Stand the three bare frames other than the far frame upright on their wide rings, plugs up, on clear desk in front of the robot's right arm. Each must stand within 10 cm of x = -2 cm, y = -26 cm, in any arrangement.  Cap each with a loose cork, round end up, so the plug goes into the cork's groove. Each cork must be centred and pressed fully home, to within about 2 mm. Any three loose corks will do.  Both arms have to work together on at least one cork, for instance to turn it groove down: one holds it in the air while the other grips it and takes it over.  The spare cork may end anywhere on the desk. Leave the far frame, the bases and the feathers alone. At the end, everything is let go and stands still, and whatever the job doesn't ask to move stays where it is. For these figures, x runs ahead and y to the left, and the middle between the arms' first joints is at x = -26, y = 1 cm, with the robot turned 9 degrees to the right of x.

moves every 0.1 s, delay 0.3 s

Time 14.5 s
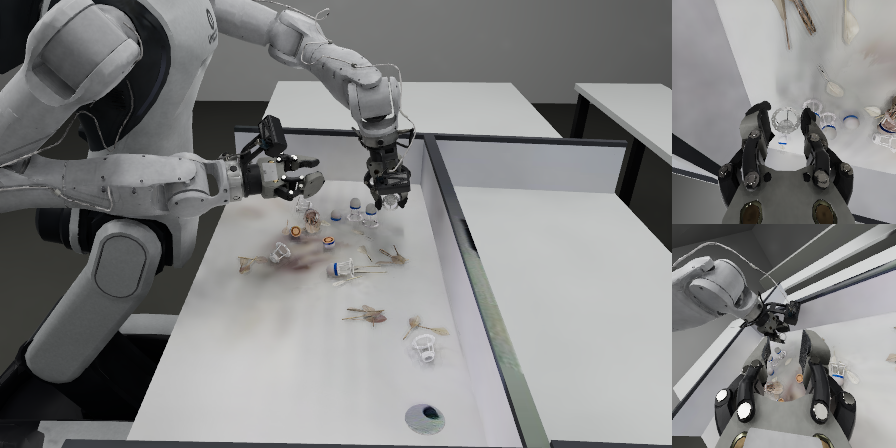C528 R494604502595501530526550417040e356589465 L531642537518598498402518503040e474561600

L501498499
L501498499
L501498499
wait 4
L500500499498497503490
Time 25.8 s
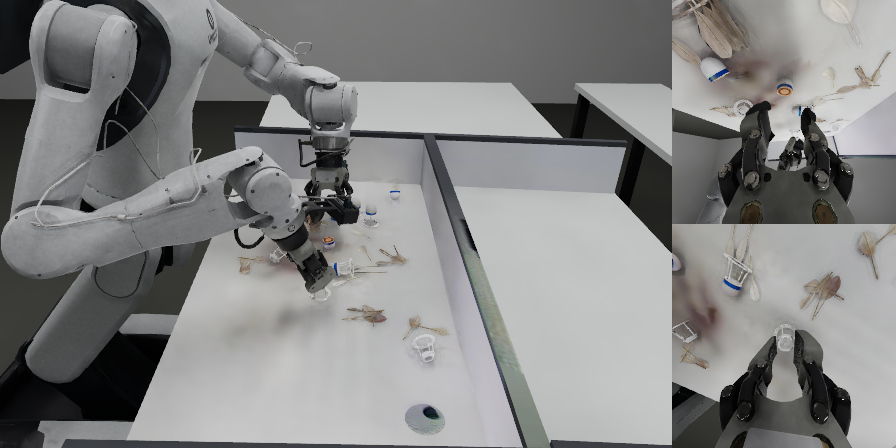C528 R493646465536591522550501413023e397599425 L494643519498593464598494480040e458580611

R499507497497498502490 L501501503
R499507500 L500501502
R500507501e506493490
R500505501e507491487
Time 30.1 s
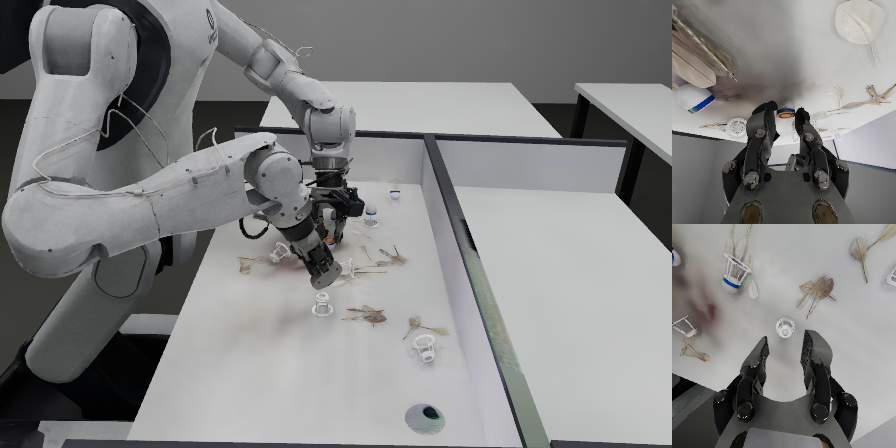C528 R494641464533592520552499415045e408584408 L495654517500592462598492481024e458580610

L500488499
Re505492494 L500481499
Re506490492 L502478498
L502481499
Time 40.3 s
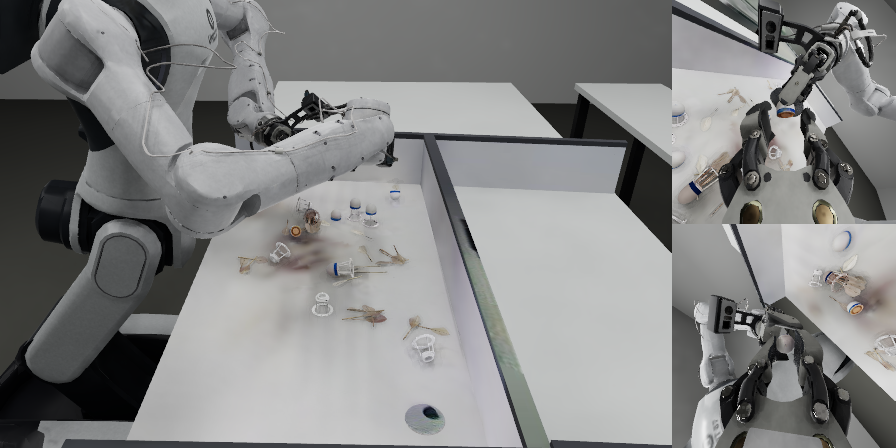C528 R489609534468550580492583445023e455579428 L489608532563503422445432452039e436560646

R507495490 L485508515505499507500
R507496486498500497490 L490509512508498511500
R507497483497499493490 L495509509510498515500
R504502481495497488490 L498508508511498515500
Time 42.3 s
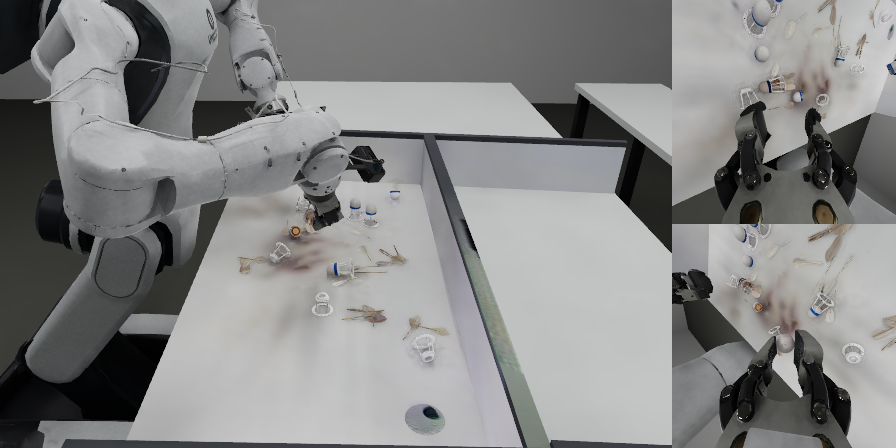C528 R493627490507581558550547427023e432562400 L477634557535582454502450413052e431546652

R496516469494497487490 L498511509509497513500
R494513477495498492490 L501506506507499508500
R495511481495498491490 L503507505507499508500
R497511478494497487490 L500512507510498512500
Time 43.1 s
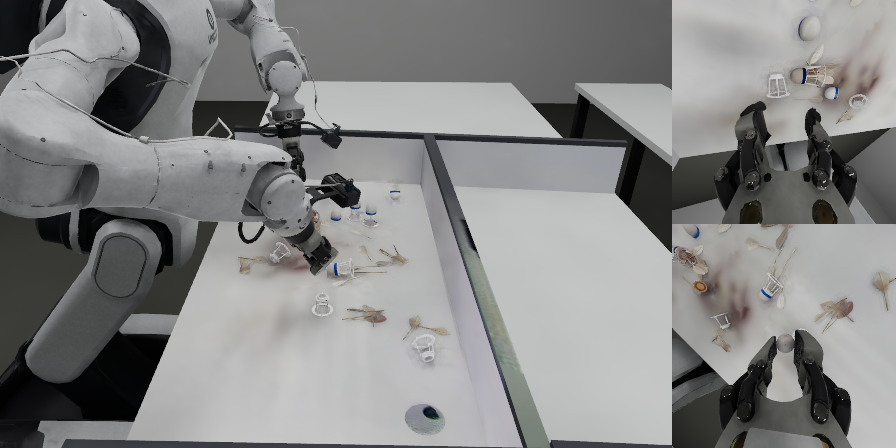C528 R492637468531583547565518426023e417552393 L476642563509596475517474405052e443551646

R497512494497499495490 L500506502502499503500e513491494
R498510497498499496490 L502503504
R499509497498499497490 L501502502
R499508498499500498490 L500503501
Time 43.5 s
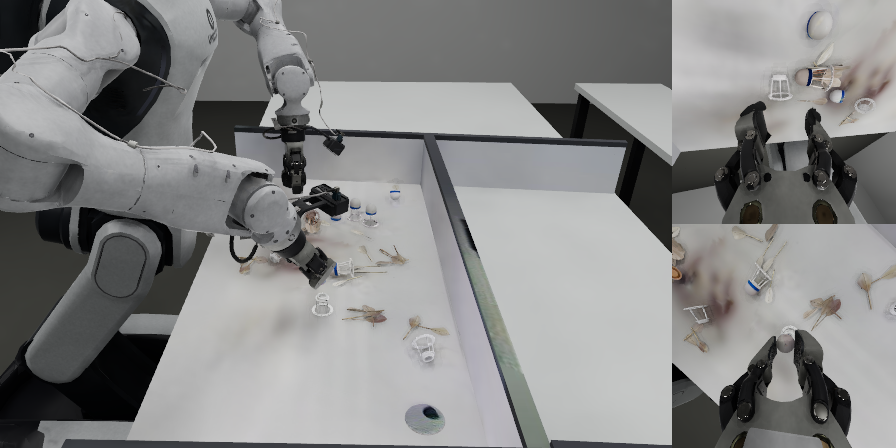C528 R493641465541580543568504427023e414551393 L476644563504598479520479404052e447550644

R500507499499500498490 L500503501
R500507501 L499502501e507491497
R500507502 L499502501e508489497
R500505502 L501501502
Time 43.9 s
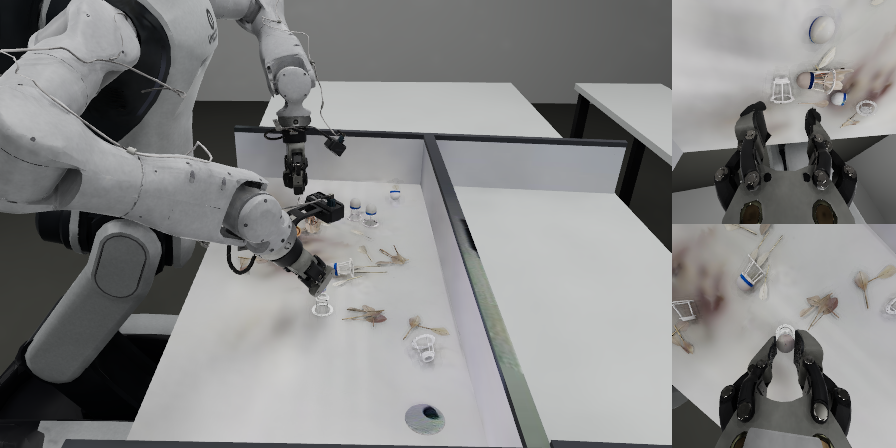C528 R493644463545579542569500427023e414551393 L476645563504598479520479404052e449549643

R500502502
hold
hold
hold
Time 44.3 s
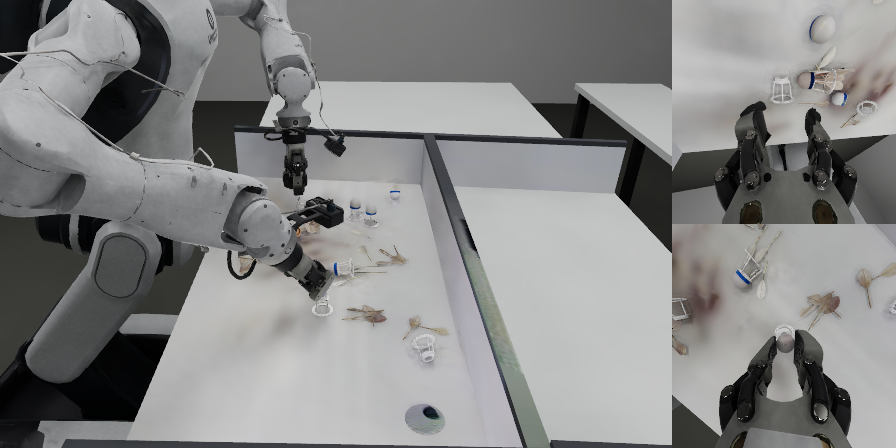C528 R493646464545579542569499427023e415553393 L476645563504598479520479404052e450547642

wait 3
R501501501
R502502502
R503503502
R503503502
R502503500
R501504499
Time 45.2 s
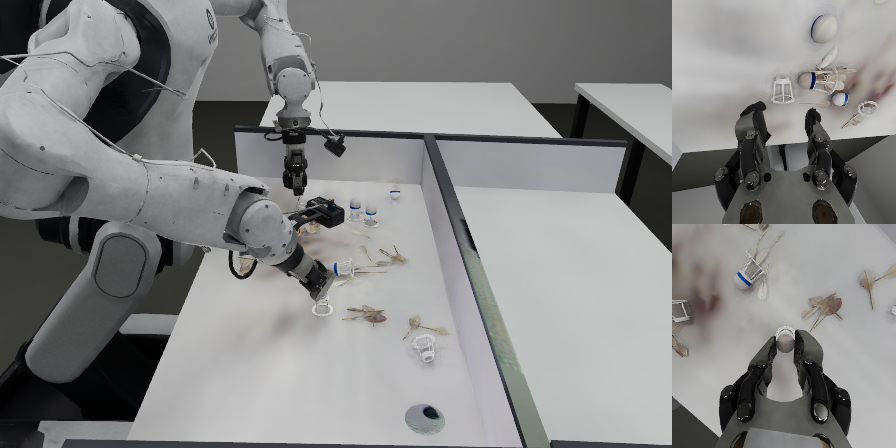C528 R494647465544579542569500427023e415554393 L476645564504598480520479404052e450547642

R500504499
R499504500
R499504500
R500504500
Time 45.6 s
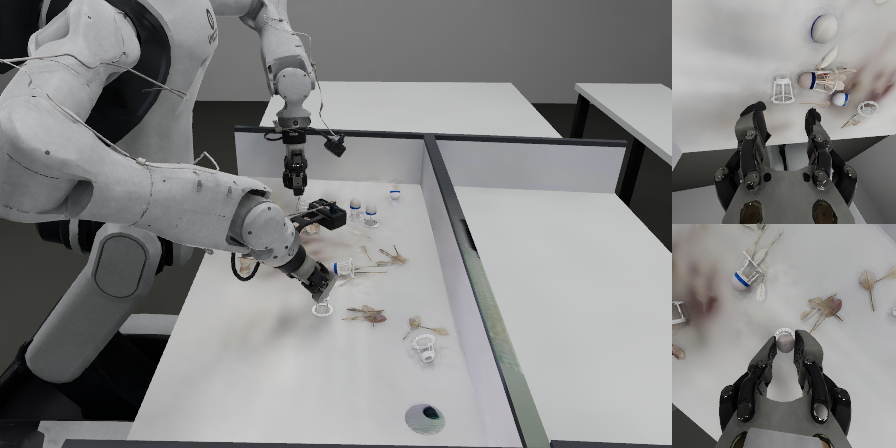C528 R494648465545579542569499427023e416555394 L476645564504598480520479404052e450547642

R499504500
R500500500
R500500500
hold
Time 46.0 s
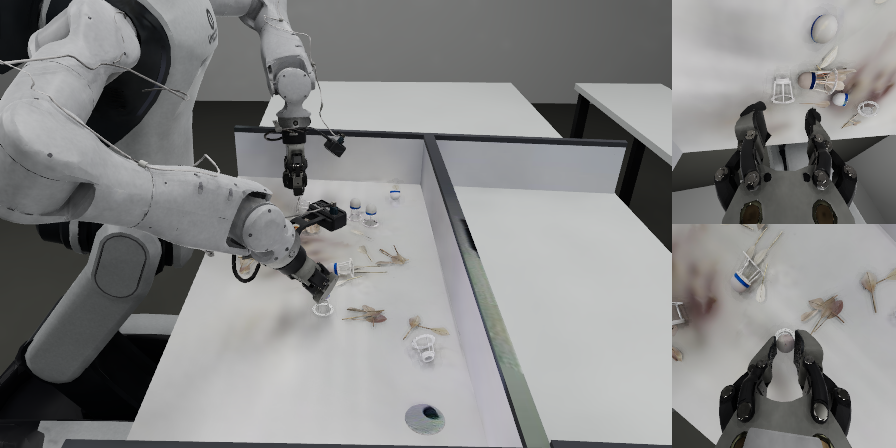C528 R495648465545579542569499427023e416555394 L476645564504598480520479404052e450547642

hold
hold
hold
R500498500
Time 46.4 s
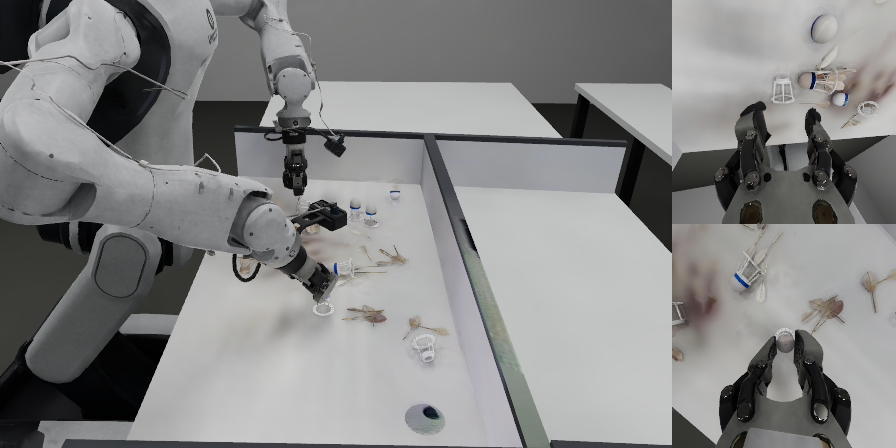C528 R495648466545579542569499427023e417555394 L476645564504598480520479404052e450547642

R500495500
R500495500
R501496499501500499490
R500498499
R500500499
R500502499
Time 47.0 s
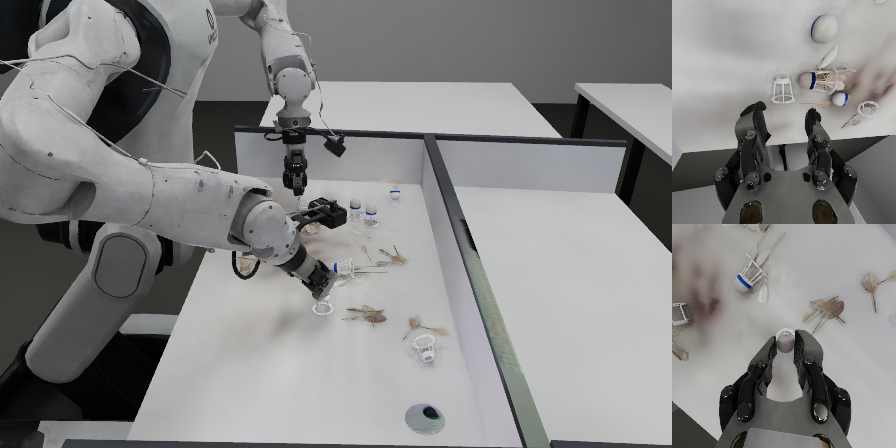C528 R495647466544579542569500427023e416555394 L476645564504598480520479404052e450547642

R500503499
R499504500
R499504500
R500503500
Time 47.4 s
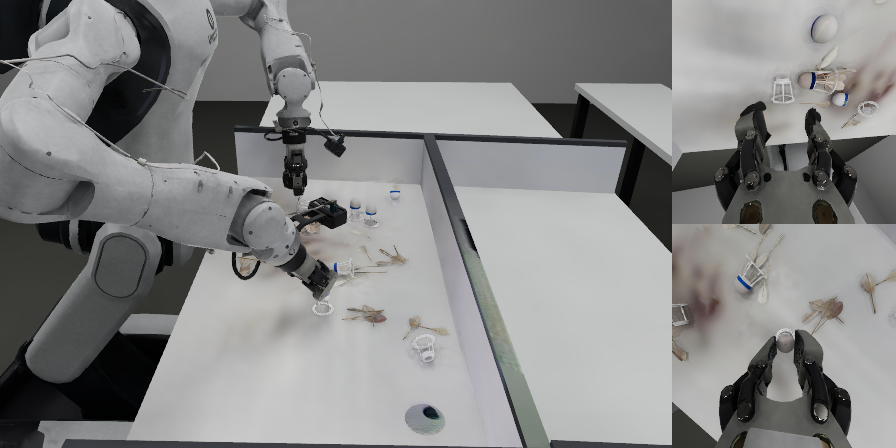C528 R495647466545579542569500427023e416555394 L476645564504598480520479404052e450547642

R500503500
R500503500
R499504500
R500504500
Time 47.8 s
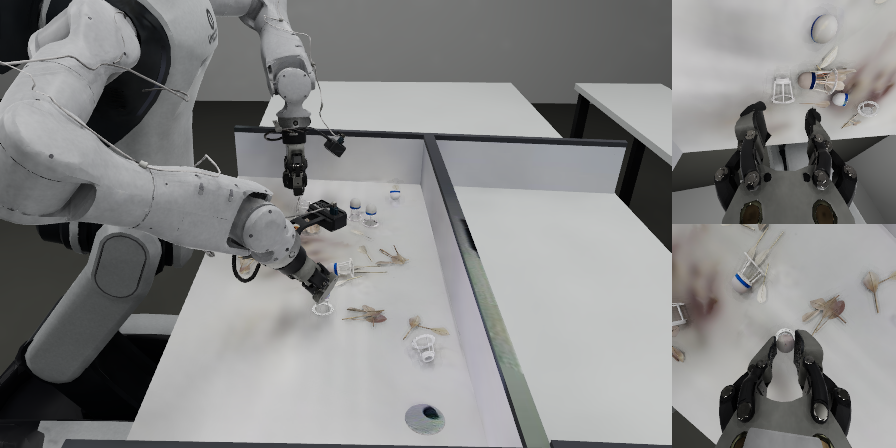C528 R495649466545579543569500427023e417556394 L476645564504598480520479404052e450547642

R500504500
R499505500
R498506499
R497507498
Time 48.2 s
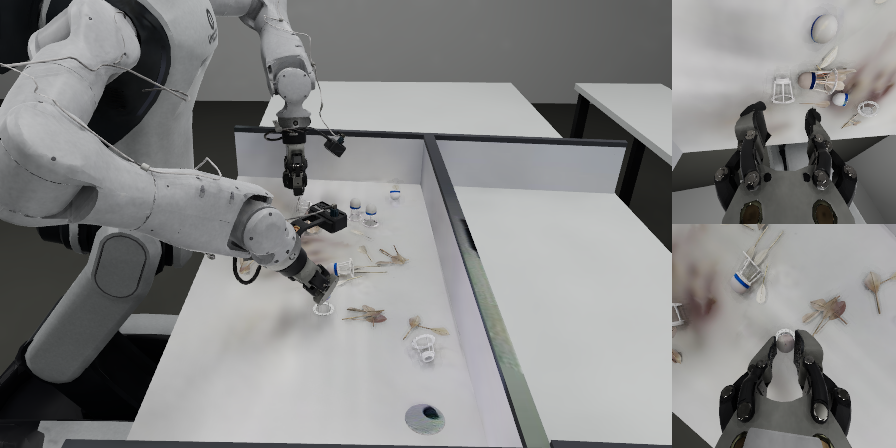C528 R495649466545578543569500427023e417556394 L476645564504598480520479404052e450547642

R500500500500500500490
R500500500
hold
hold
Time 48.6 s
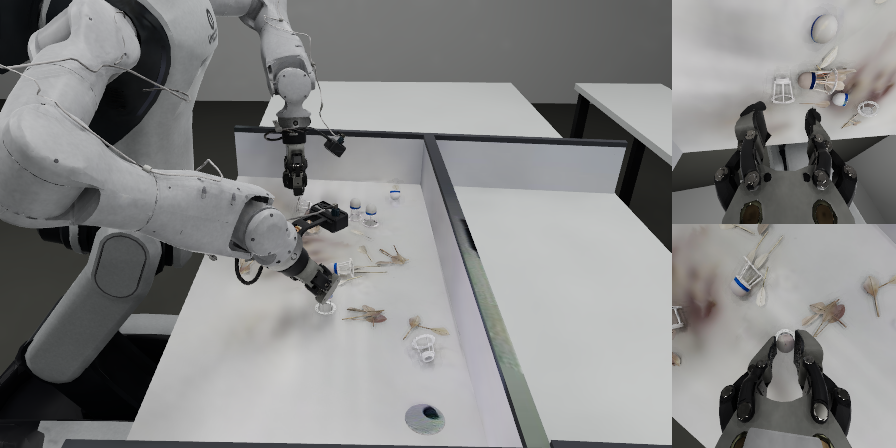C528 R496649467546578543569500428023e417557394 L476645564504598480520479404052e450547642

R500501500500500500521 L500507499
R500500500500500500521 L500514497
R499500499500500500517 L498519497500501500500
L498519497
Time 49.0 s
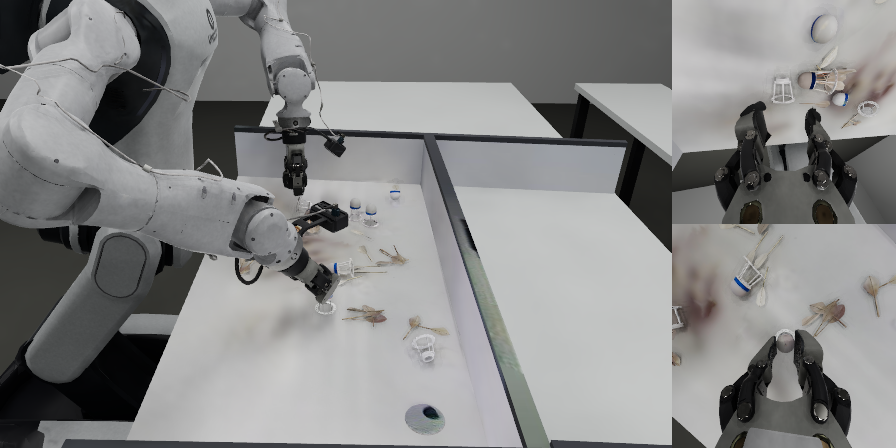C528 R496649467546578543569500428026e417557394 L476646563504598479520479404052e451548642

R499497499 L498516499e510500492
R499494499 L499513500e511497492
R500489499 L501508502
R502483499 L500505501
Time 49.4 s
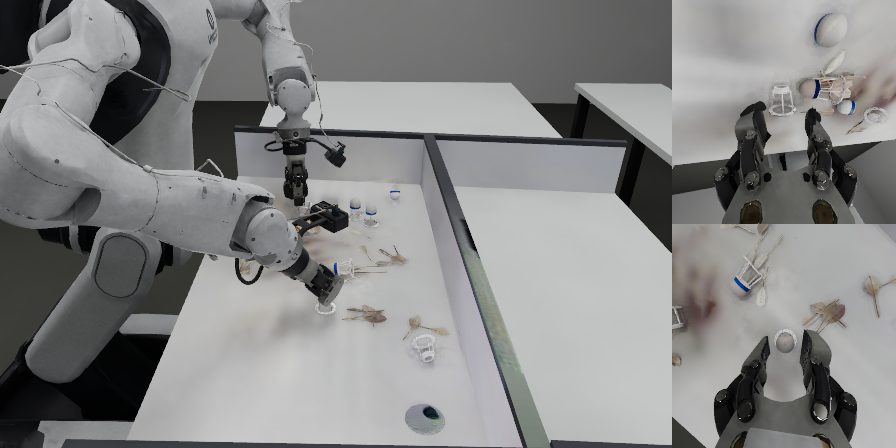C528 R495649467545578543569500428043e417556394 L476654562504598479519479404052e453550639

R502479499 L499503500
R502477499 L499502500
R502479499 L499501500500501501460e507493496
R502482499 L499501500500501501460e508491495
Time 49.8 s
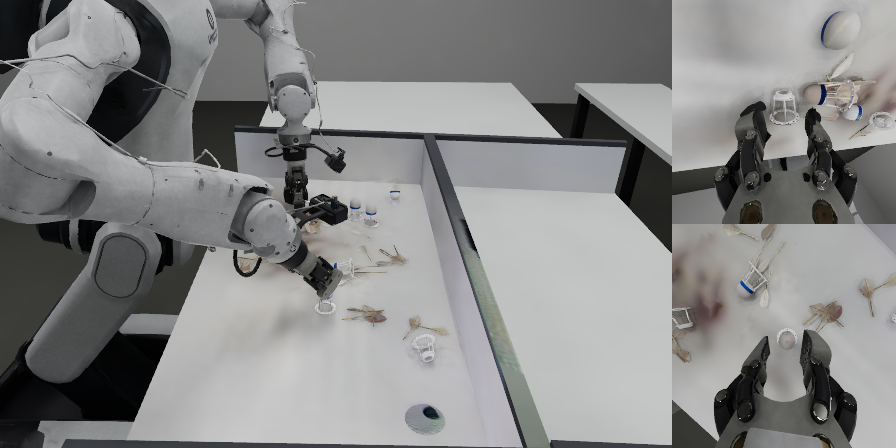C528 R495644467545578543569500427043e416554393 L476655562504598479519479404052e455549638

R501489499 L502500501501500499461
R501495499 L501500500500500499461
R500499498 L499500500500500500461
R500499498
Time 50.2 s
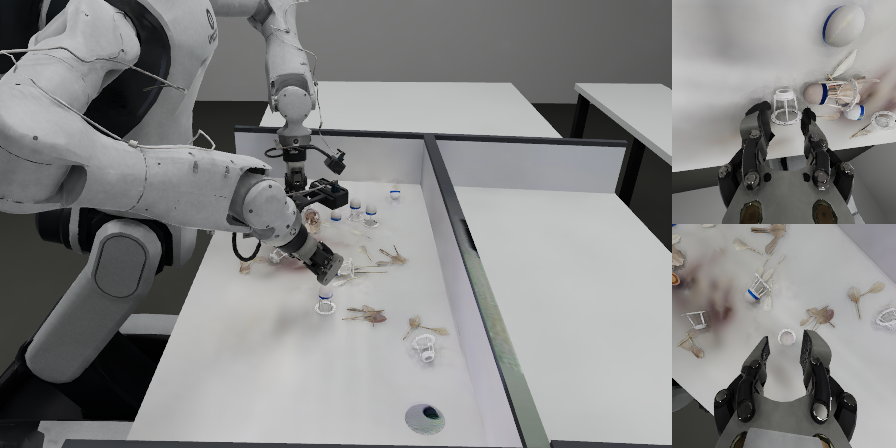C528 R496637467545578543569500428043e415551393 L476656562504598480519479404040e457548637

L498497500
L499495500
L500487499
L500480499e501484503
L500479498e502482502
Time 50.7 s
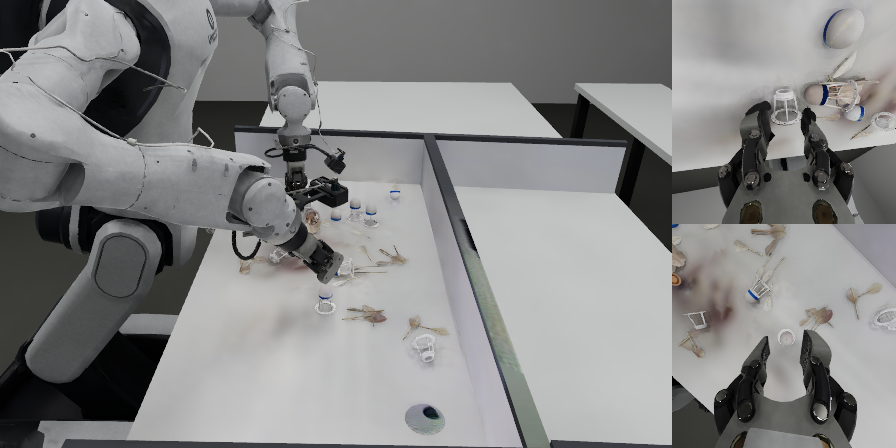C528 R496637467546578543569500427043e414551393 L476655563504598480519480404040e457546637

L501482500
L500486500
L499489500
L499490499
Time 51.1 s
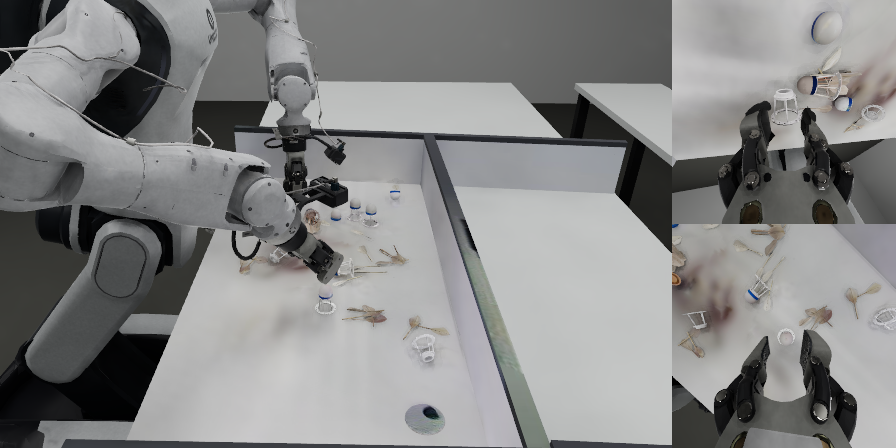C528 R496637467546578543569500427043e414550393 L476648562504598480519480404040e457542638

L500491499e504486498
L500492498e506484496
L500492500
L499493500
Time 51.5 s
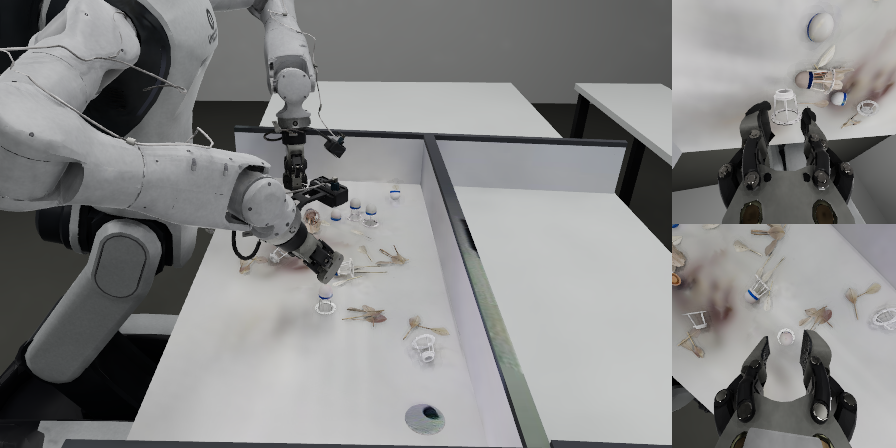C528 R496637467546578543569500427043e414550393 L476644562503598479520479404040e456539639

L499494500
L498497500e503492498
L498499499e503493497
hold
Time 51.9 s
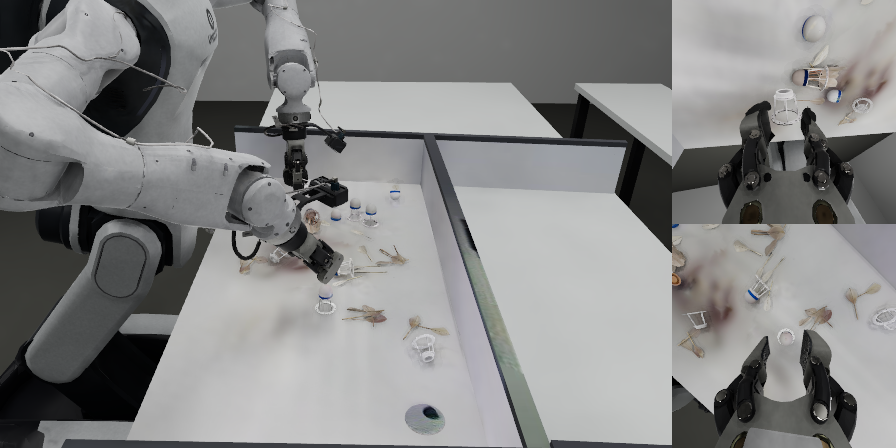C528 R496637467546578543569500427043e414550393 L476642562504598480519479404040e458535638

hold
hold
L500499496498502497490
L501498493497504493490
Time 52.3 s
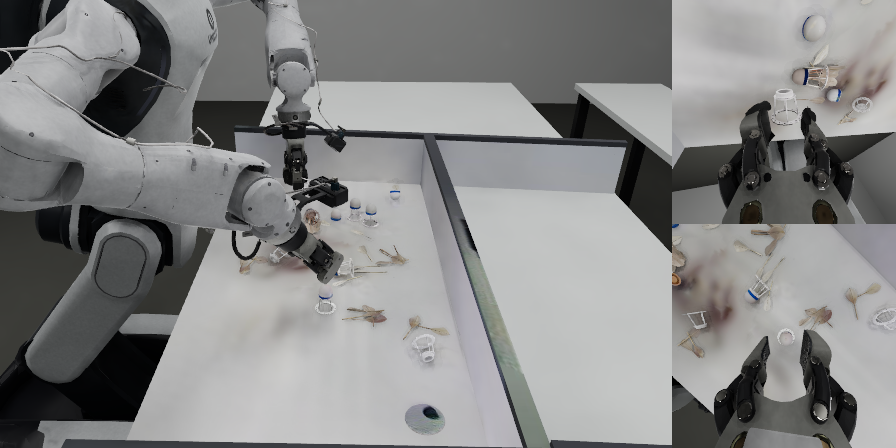C528 R496637467546578543569500427043e414550393 L476641562504598480519480404040e458534638

L502498489495506488490
L501498485494508485490
L499498481494508485490e502504498
L500497477493508485490e505506495
R500496507503500502500 L502497472493508485490
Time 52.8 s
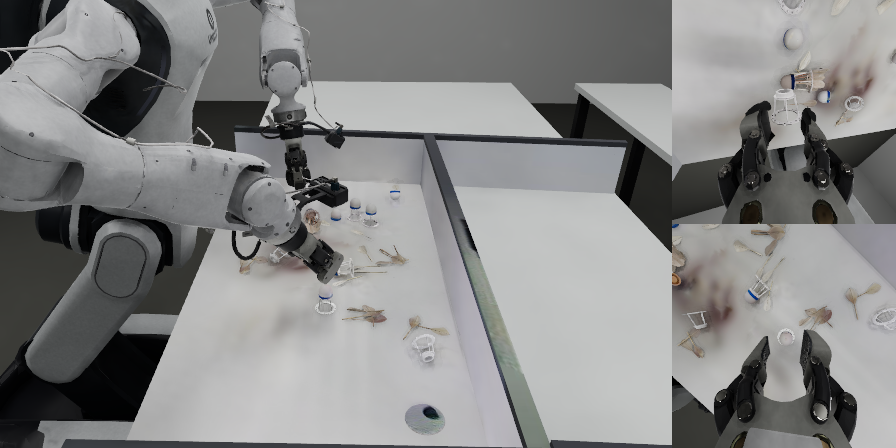C528 R496637467546578543569500427043e414550393 L479640556522593471504470405040e458535638

R500493513507499504500 L502497469493508485490
R501489520511499506500 L502496466494508486490
R502487523513499507500 L502496465495507487490
R502490518509499505500 L503497475496505490490
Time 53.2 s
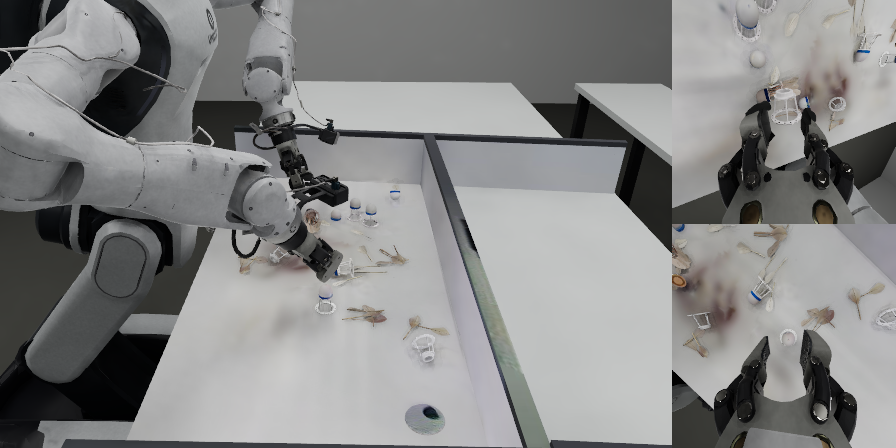C528 R495636469543577547569506428043e415551393 L481638546538584460487462408040e460539635

R502488520508500505500 L504498477496505491490e505516490
R501484529511499506500 L507497474496505489490
R502483530511498505500 L505497474496505490490
R501484529510499506500 L504497476495505490490
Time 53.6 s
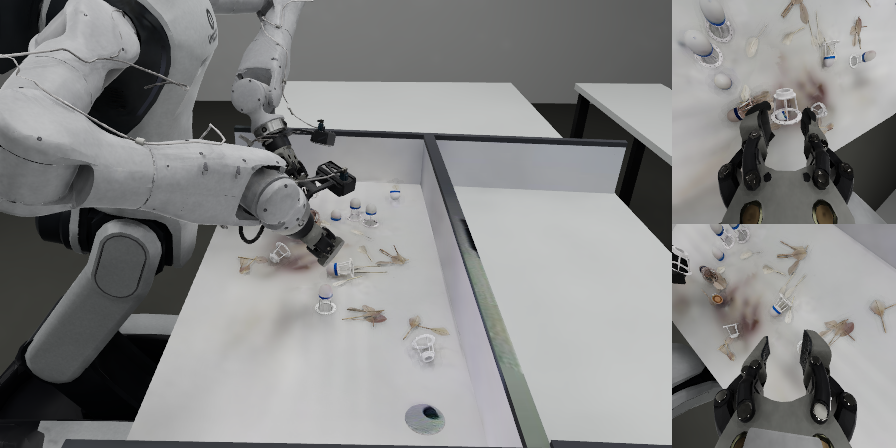C528 R495631478535573559568523431043e417553393 L483636534547573451472460413040e465545629

R501483531511499506500 L506496476495505488490
R501484529510499505500 L504499480496505490490
R500489527510499506500 L503500482496505490490
R499493526511499506500 L503499484496505489490
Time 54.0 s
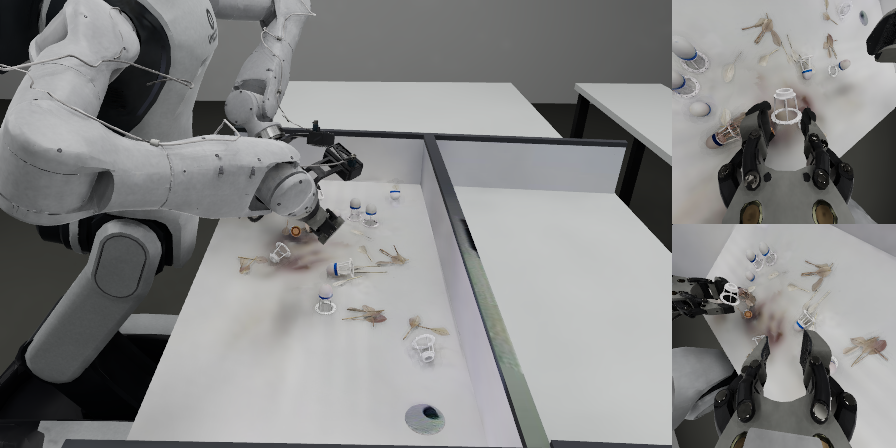C528 R494624491528565571567540437043e421557395 L486633523555561442459459418040e467550623

R498496522510499506500 L502500487497505491490
R499499514506499504500 L501501493498503494490e498509497
R498501512504499503500 L502501494498503494490e497510498
R497502512504500503500 L502501494498503493490
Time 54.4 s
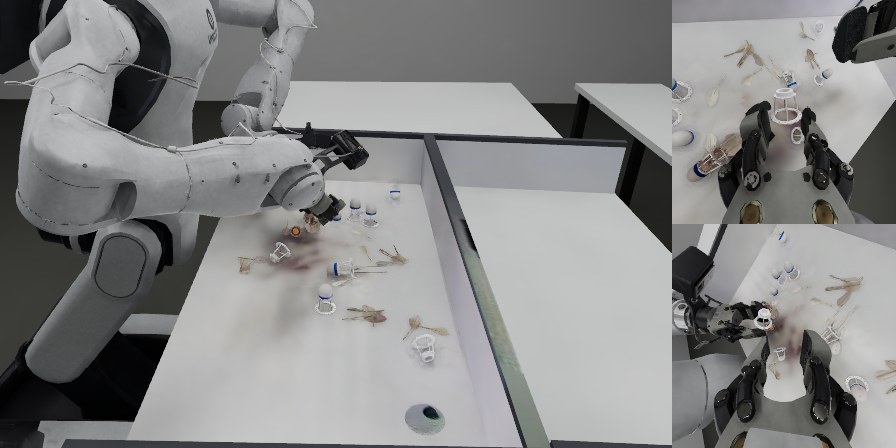C528 R494620501522556580564554445043e425561397 L487632516558549435447462424040e469555619

R497503512503500502500 L503500494498502493490
R497503509502499502500 L501501495498502495490
R498503508502499502500e501510504 L501501496498502496490
R498502507502500502500e500509504 L501501497499502496490
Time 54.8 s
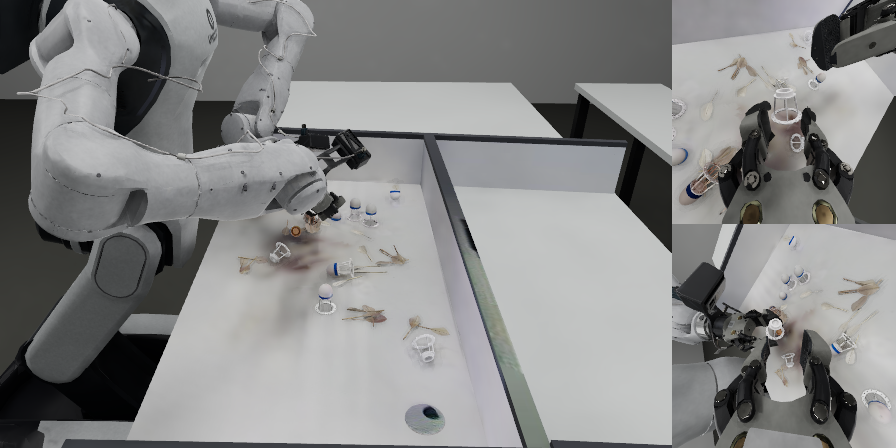C528 R494620505520552583562558448043e427564399 L488632514560541431441465428040e469557617

R498503506 L500501496499502495490
R498505505 L501500495498503494490
R499505505 L501501496498503495490
R498504503 L501501499
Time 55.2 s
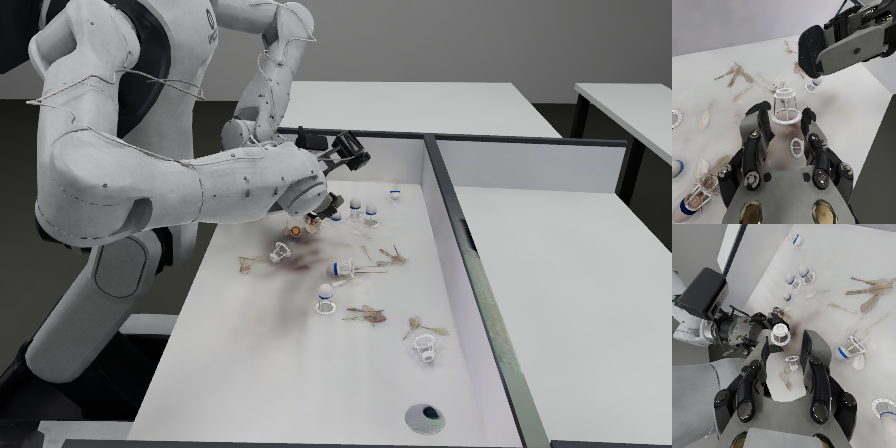C528 R493621507519551584562561450043e427566400 L488631512560535428436467430040e469559615

R499502502
R499502501
R499501501
hold
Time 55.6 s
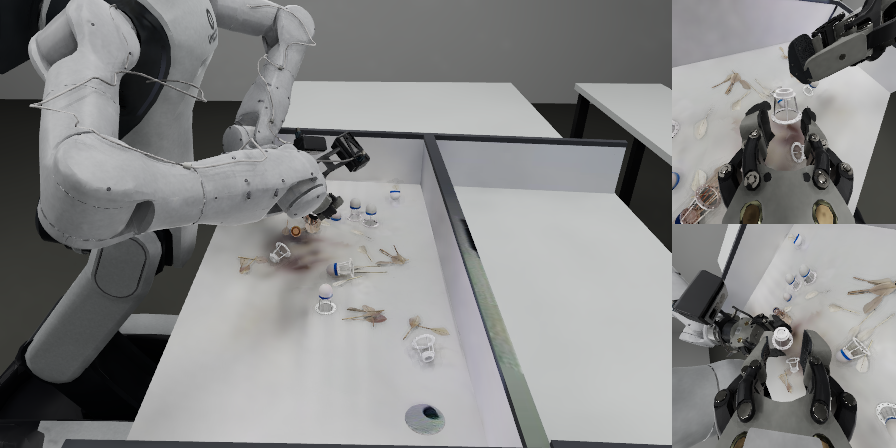C528 R493621508519551584562561450043e428568401 L488631511560531426433469433040e469560614

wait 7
R498504506499499501500
R497507510498498502500
R498505508
R500504506499499500500
R500504506
R500503506499499500500
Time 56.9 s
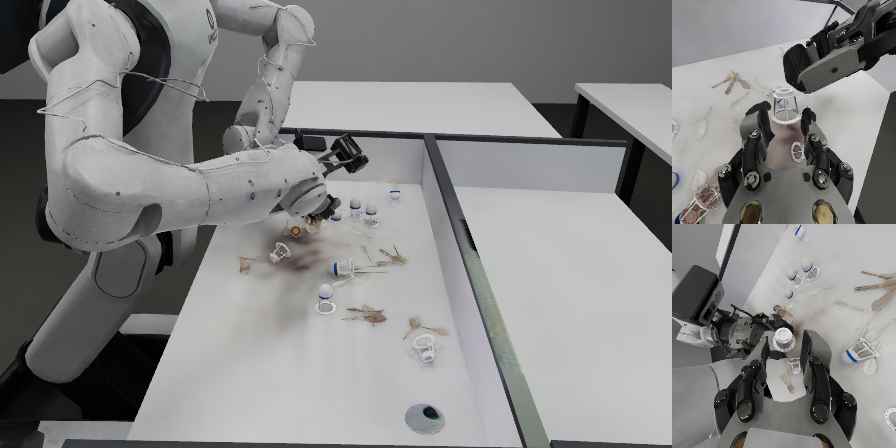C528 R491624511516552584561561450043e429569402 L488631511560531426433469433040e469560614

R500504505498499500500
R500504505
R499503505
R499504504
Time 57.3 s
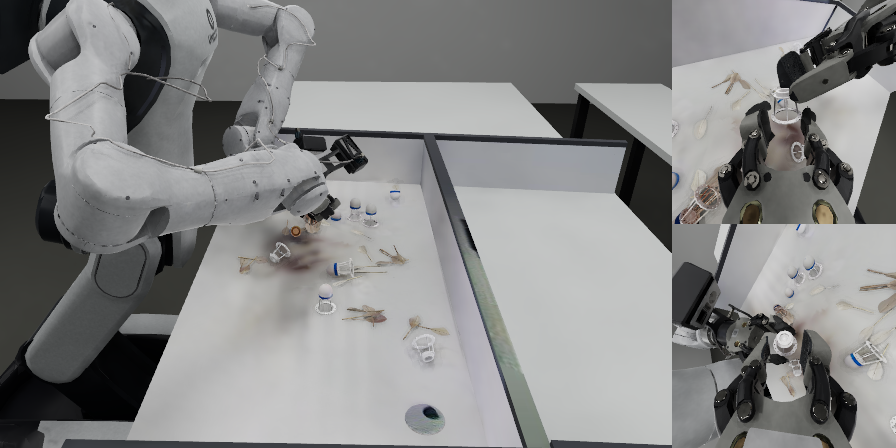C528 R491625513515554583561561449043e431571403 L488631511560531426433469433040e469560614

R500503502500500500460
R500502500500500501460
R501500499500500500471
R500500500500500500475
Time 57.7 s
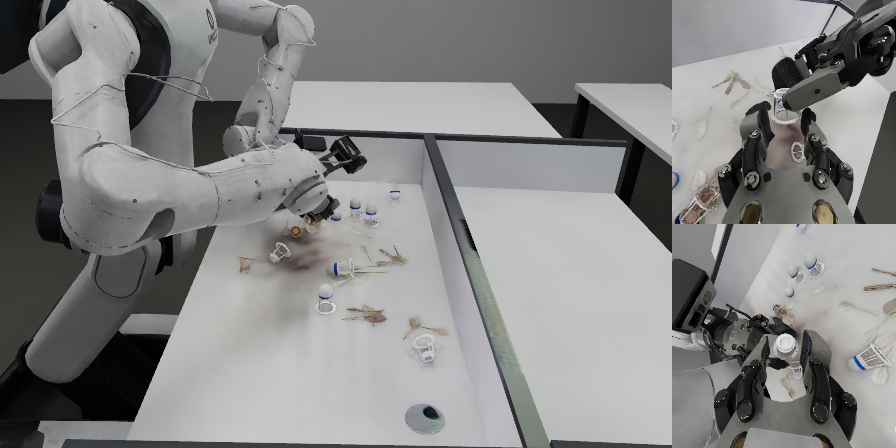C528 R491627515515554583562560449029e432572404 L488631511560531426433469433040e469560614

R500500500500499500475
R501500500500499500475
R501500499
R500499499
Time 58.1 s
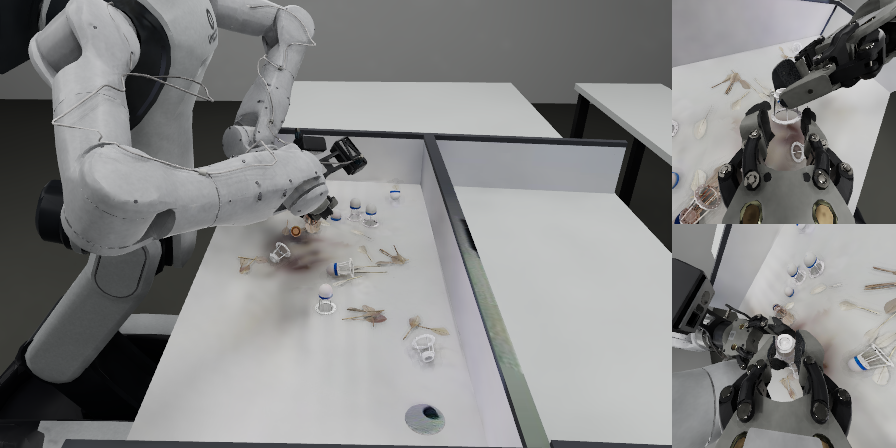C528 R491627515514554583561561450026e432572405 L488631511560531426433469433040e469560614

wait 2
L500500499500500500514
L500500499500500500514
L500500500500500500511
hold
